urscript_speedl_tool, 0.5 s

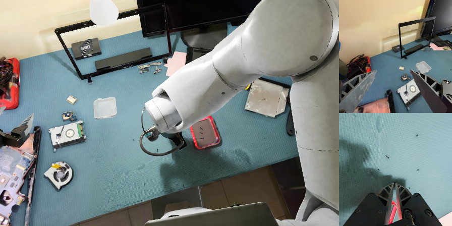R 3 785 169, 0 100 0, -51 0 86, 3. L -406 647 191, 18 57 80, 97 3 -24, 78. Camera 824, 0 96 29, 100 0 0

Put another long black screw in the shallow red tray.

speedl(in_tool([-0.119, -0.038, -0.006, 0.00, 0.01, -0.43]), a=5) # right
rq_move(254) # right
speedl(in_tool([0.000, 0.000, 0.000, 0.00, 0.00, 0.00]), a=5) # left
rq_move(0) # left
